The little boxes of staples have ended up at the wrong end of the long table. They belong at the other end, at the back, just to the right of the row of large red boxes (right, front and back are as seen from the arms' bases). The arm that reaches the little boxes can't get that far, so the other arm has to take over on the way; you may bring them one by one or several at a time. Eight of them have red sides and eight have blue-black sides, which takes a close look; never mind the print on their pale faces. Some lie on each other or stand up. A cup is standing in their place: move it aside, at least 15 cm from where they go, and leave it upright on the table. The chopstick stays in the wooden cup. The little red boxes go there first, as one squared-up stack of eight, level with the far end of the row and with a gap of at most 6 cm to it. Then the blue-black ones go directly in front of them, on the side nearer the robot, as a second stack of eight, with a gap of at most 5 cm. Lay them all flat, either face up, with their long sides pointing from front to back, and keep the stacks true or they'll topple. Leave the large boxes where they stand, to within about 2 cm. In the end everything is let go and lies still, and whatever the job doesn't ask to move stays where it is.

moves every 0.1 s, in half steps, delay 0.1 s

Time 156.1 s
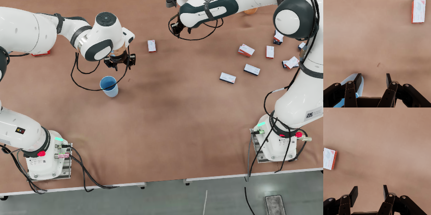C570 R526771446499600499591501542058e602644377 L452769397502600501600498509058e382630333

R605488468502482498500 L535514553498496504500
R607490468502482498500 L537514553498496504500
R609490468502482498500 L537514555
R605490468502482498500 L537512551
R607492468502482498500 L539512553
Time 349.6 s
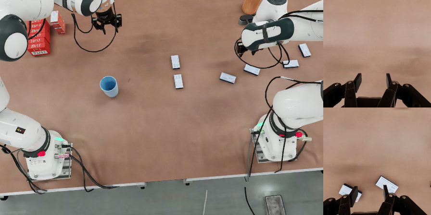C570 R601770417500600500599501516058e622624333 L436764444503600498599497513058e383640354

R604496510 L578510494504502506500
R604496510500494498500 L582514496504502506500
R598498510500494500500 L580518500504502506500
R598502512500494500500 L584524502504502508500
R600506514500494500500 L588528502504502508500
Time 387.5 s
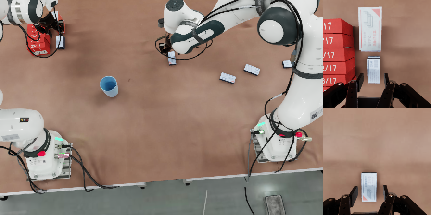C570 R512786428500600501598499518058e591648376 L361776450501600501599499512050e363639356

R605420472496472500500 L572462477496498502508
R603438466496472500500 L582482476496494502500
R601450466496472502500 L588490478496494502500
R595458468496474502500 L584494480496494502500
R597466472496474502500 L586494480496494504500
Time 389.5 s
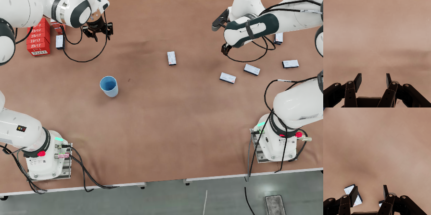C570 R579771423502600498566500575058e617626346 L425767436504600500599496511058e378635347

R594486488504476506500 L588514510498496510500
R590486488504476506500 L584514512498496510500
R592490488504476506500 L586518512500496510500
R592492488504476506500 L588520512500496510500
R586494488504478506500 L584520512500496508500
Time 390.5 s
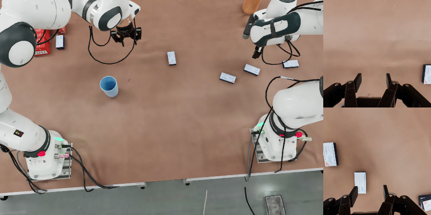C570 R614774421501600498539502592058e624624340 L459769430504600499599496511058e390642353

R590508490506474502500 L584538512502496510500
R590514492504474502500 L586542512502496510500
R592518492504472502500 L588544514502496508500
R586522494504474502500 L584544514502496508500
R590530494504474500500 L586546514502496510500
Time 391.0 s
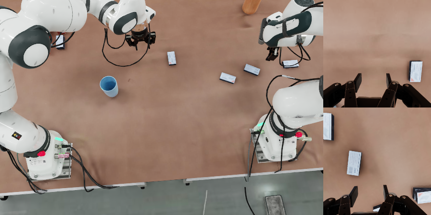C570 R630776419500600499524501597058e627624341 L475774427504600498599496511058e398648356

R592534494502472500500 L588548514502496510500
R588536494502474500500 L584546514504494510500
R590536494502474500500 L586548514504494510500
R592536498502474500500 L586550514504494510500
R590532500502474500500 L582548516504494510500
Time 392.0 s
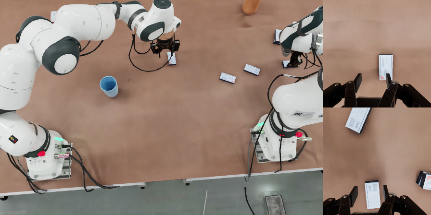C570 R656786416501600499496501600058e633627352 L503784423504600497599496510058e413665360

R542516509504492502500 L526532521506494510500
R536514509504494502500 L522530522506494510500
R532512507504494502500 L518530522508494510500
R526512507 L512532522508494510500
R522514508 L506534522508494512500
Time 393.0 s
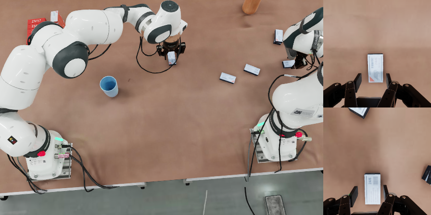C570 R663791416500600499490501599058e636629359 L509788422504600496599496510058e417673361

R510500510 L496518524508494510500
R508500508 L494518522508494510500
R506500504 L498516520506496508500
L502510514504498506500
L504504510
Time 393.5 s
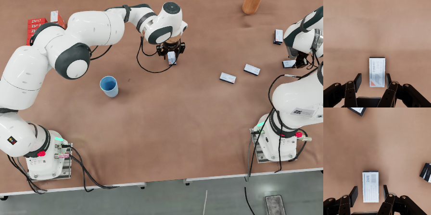C570 R664791417500600500490500599058e636630359 L508790424501600499599500512058e418674362

L502498506
L500496504
L498496500
L496498498
L496498496
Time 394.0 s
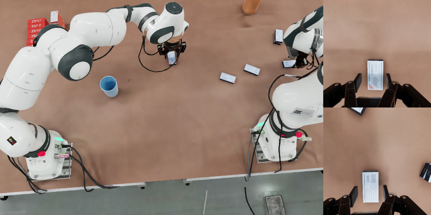C570 R664791417500600500490500599058e636630359 L509791426499600500599501513058e420677362

L496500496
L496500496
L496500496
L496500496
L496500496
L496498496
L496498496
L496498498
L498498498
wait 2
R500508498500502500500 L502506498
R500518498 L504516498
R500524498 L506522498
R500528496 L506528500
R502524498 L510524502
R504518498 L510520504
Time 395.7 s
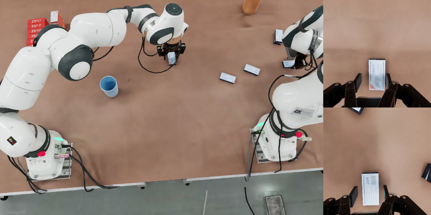C570 R664793417500600501491499600058e636630362 L508792425499600499599502512058e420677362

R504510502 L512516506
R504504504 L514512506
R502502504 L514512508
R502502504 L514512508
L512510506
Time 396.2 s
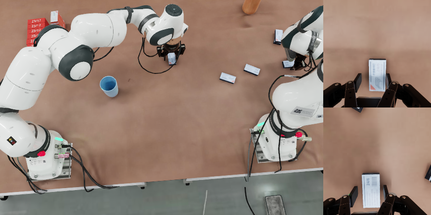C570 R664795417500600500491500600058e637631364 L508793424498600499599502512058e420677362

L510508506
L508504506
L508500506
L506498504
R500500500500502500460 L504498502502502500460
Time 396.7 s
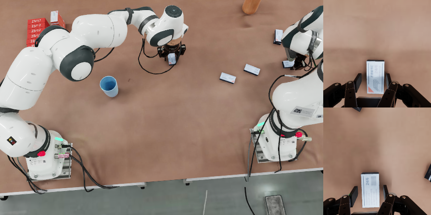C570 R664795417500600500491500600058e637632364 L509795425500600499599500512058e420678362

R500500500500502500460 L502498500500502500460
R500498500500500500460 L500500500500500500460
R500498500500500498462 L498500500500500500460
R500500498500500500466 L498500500500500500466
R500500498500500500466 L498500500500500500466
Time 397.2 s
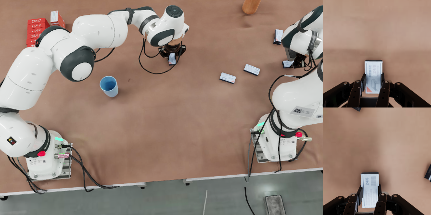C570 R664795417500600500491500600034e637632364 L510795425500600500599500512035e420678362

R500500498500500500466 L498500500500500500466
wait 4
R494476500 L492478500
R488454500 L488456502
R452422503500514500490 L454426507
R416392504498528500490 L420400510
R384380504500536500490 L386390506
R368378497502538500490 L362388501
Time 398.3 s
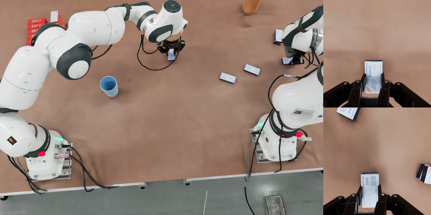C570 R659788420500600499499501600034e634629357 L507787429501600502599499513035e417674362

R374400489502534500490 L362408489494502502490
R386422482502530500490 L372428479494502500490
R406444480500526498490 L393450470492502498490
R412460482500526498490 L403464470492502496490
R412468486498526498490 L409472472492502496490
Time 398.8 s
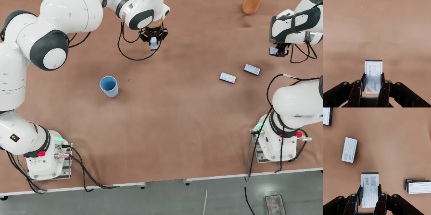C570 R638773422499600500519500598034e629624339 L485773434498600503599502513035e405657360

R414474488498526500490 L415476476494502494490
R408476490500526500490 L412478478494500494490
R404478492500528500490 L408480478494500494490
R406478494500526500490 L412482478494500494490
R402480498498526502490 L410484480494500492490
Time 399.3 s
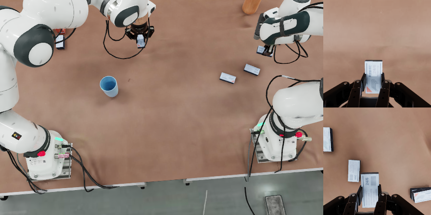C570 R622772422501600501534499594034e626624337 L469771436497600502599503513035e397649358

R402480500498528502490 L408486482496502492490
R406482502498528502490 L412486482496502494490
R404486504498528500490 L410486482496500494490
R400490504498528500490 L410486482496500494490
R404494506496526500490 L414486484496500494490
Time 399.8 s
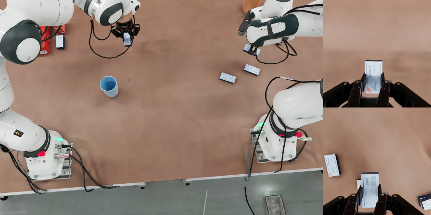C570 R605770422500600502548498587034e623624337 L452770438497600501599503512035e390644356

R402498506494528502490 L412488484498500494490
R400500508494528502490 L410488484498500494490
R404500508494528502490 L416488484498500492490
R400502508494528502490 L414486484496500492490
R398504506494528500490 L412486484498500492490
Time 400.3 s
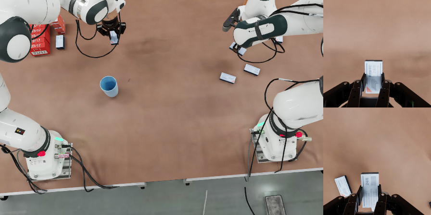C570 R588769424500600502562498579034e620625341 L436770441497600501599503512035e384641354

R402504506494526500490 L418486486498500494490
R402506506496526498490 L416488486498500494490
R402508508496528498490 L416488484498500494490
R410510510496526496490 L422488486498500492490
R408514510496524496490 L418488486498500492490
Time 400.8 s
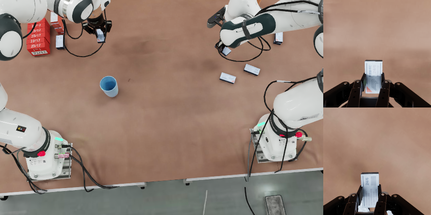C570 R572770425498600501573500568034e616626347 L421770443497600500599503512035e379639353

R408518512496526496490 L416488486500500492490
R412518512498524494490 L422490486500500494490
R410522512498524494490 L420492486500500494490
R408526512498526494490 L420494486498500494490
R412526512498524494490 L426494488500500492490
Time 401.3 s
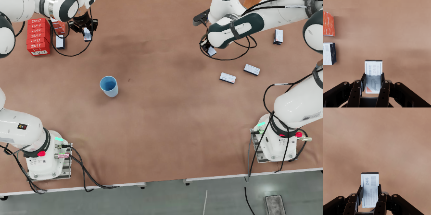C570 R553773426498600501584501555034e611630357 L402770446497600500599503512035e374637352

R410528512498524494490 L424498490500500492490
R410532514498526494490 L422502490500500492490
R416530516500524494490 L426502488500500494490
R416532518500524494490 L426508490500500494490
R414534518500526494490 L426512492500500492490
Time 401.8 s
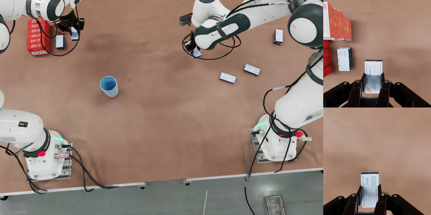C570 R536778427497600500591503541034e605636366 L386772448497600500599503512035e370637352

R418532518500524492490 L432516491500500492490
R416534518502524492490 L430522495500500492490
R412534518502524492490 L430530497500498492490
R416532518502524492490 L436532499500498492490
R422532518502522492490 L444534499500500494490
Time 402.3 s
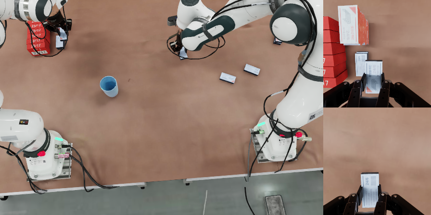C570 R521784428497600499597503526034e596644373 L370775449497600500599503512035e366638354

R432530519502520492490 L458532501500500494490
R442528519504518492490 L470526501500500494490
R454524517504514492490 L480520502500500494490
R466516515504510492490 L488514504500500492490
R478512512504506492490 L496516504500500492490
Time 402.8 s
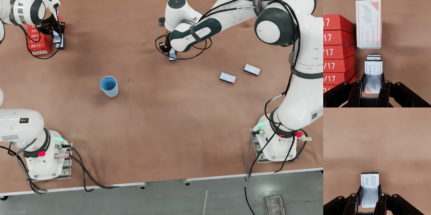C570 R509790429497600498599503515034e589651377 L360780449497600499599503513035e363640357

R488508510504504492490 L500518504502500494490
R494508508506502492490 L504520504502500494490
R496508506506502492490 L506522502500500494490
R496508506506502492490 L504522500500500494490
R494508506506502494490 L504522502500500494490
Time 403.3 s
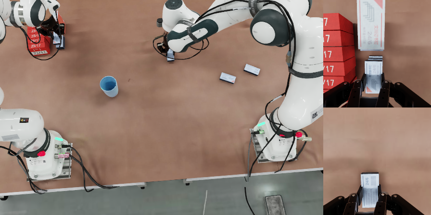C570 R507792430497600498599503513034e587654379 L359783449497600499599503512035e362641359

R494506506506500494490 L502518504500500494490
R494504508506500494490 L502512504500500494490
R494502508506500494490 L504506504502500494490
R494500508506500494490 L504502502502500494490
R494500508506500494490 L504500500502498494490
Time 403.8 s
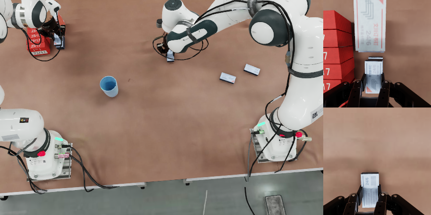C570 R507793430498600498599503513034e586654379 L359786450498600499599503512035e362643361

R496500506506500494490 L504500498
R496500504504502494490
L504500498
L504500498
L504500496
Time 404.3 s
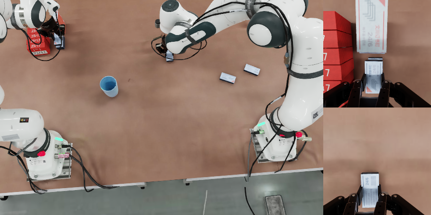C570 R506793430500600500599500512034e585655378 L359786450500600500599500513035e362643361

L504500496
L504500496
L504500496
hold
hold
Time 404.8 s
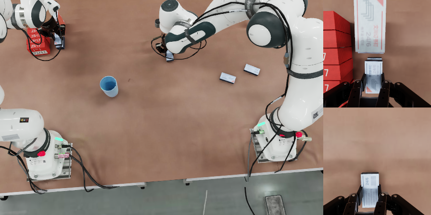C570 R506793431501600500599499512034e584655378 L360786450500600500599500513035e362643361

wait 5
R500504498 L500500498
R500508498 L500504496
R500508498 L500504496
R500506498 L500502496
R498502500500500502524 L500500498500500500516
R498500502500500502524 L500500500500500500516
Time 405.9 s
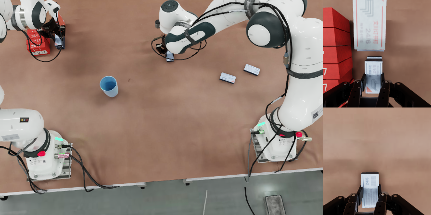C570 R507794430501600500599499512034e584655378 L360787449500600500599500513035e362642360

R500474502500500502524 L500462500500500500516
R502450502500500502515 L500424500500500500511
R532420507 L516404496
R564398509500502502500 L534394489
R586398506498504500500 L554416485496500500508
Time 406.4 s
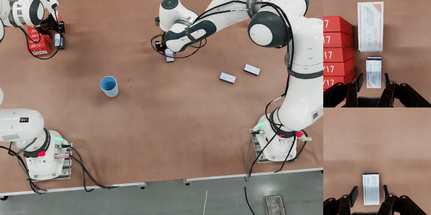C570 R507789433501600501599499511058e586653377 L361779450500600501599500512050e362640357

R602408498 L570444479496498500508
R600424486496502502500 L574468476496498502508
R600442480494502504500 L584486476
R600454480494502504500 L588490476496496502500
R592462480494502504500 L582492478496496502500
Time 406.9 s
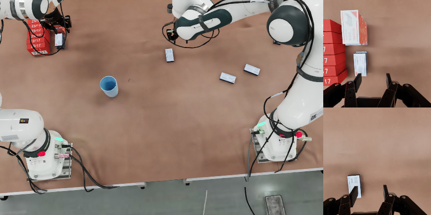C570 R522775438502600502600498507058e596643372 L374770449501600501599498511058e365636350

R594468484496502504500 L582490480496496504500
R596472488496502504500 L584490480498496504500
R590476488496502506500 L578490480498496504500
R594480490498502506500 L580490480498496504500
R596484494498502506500 L580492480498496506500
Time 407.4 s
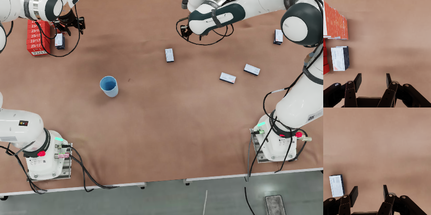C570 R538771440503600500600497505058e603637368 L391769446502600501599497511058e369635350

R590486494500502506500 L574492482498496506500
R592488496500502506500 L578492484498496506500
R594488496500502508500 L580494488498496506500
R588488494500502508500 L574494492498496508500
R592488496500504508500 L576494494498498508500
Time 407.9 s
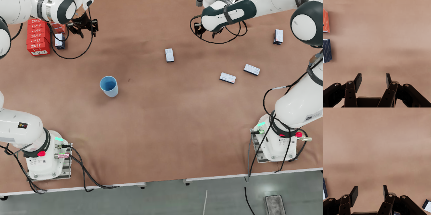C570 R553771442503600500600497503058e608634366 L406769443503600500599497512058e373635349

R594488498502504506500 L580496498498498508500
R586488496502504506500 L574498502498498508500
R588488496502504506500 L578502504498498508500
R590488496500502508500 L582506506498498510500
R584488496500502508500 L578508508500498510500
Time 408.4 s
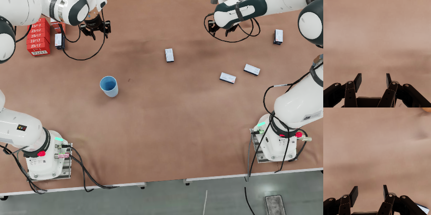C570 R571771445504600499600496499058e614632363 L423767438504600500599496512058e378636349

R588488498502502508500 L582510510500498510500
R590490500502504508500 L584512510500498510500
R584490498502504508500 L576512510500498510500
R586490498502504508500 L580514510500498510500
R588492498504504506500 L582516510500498510500
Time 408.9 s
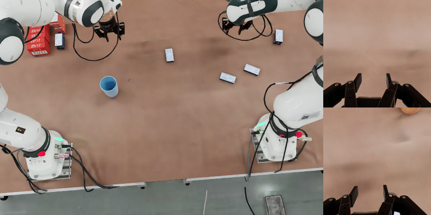C570 R588771448503600499600497497058e618631362 L440768436504600500599496512058e383638351

R580492496504502506500 L578516512500498510500
R584496496504502506500 L582520512500498510500
R586498498502502508500 L584524512500498510500
R582498498502504508500 L578526512500498510500
R584502500504504508500 L582530512502498510500
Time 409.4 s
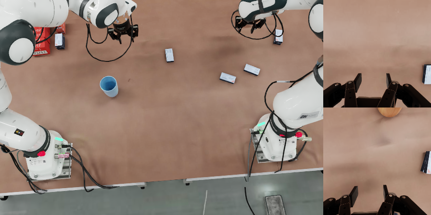C570 R604772451503600498600497494058e621630362 L456770434505600499599496512058e389642354

R584506502504504506500 L584534512502498510500
R576510500504504506500 L578532512502498510500
R576516502502504506500 L580536512502498510500
R578522506502504506500 L582538512502498512500
R574526508502502508500 L576538514504496512500
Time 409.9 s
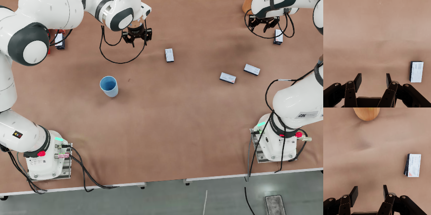C570 R620773452503600499599497491058e625631363 L471774432505600498599496511058e396649358

R576532512502502508500 L582540514504496510500
R578534514504504508500 L584542514504498510500
R574532518504504506500 L576542514504498510500
R576532522504504506500 L578542514504498512500
R575532524502504506500 L578544514504496512500
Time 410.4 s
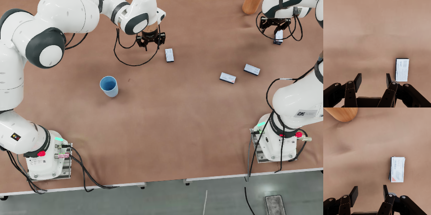C570 R635778453502600499599498488058e628633367 L487779429505600497599496511058e404657361

R573532525502504506500 L576542516506496512500
R550524521 L554534521506496510500
R542522519 L544532521506498510500
R534520517504500504500 L532530523506498510500
R532518517504500504500 L528528521506496512500
